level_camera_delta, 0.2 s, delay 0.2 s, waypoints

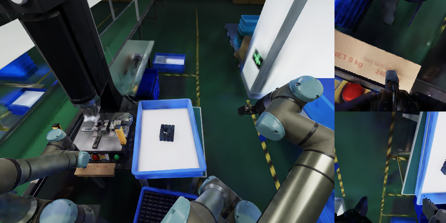R 376 553 485, -2 88 47, -100 -2 1, 88. L -566 966 445, 0 100 1, -94 0 -35, 4. Camera 997, -1 74 67, 100 1 0

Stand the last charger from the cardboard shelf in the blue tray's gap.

L500490494500502500496
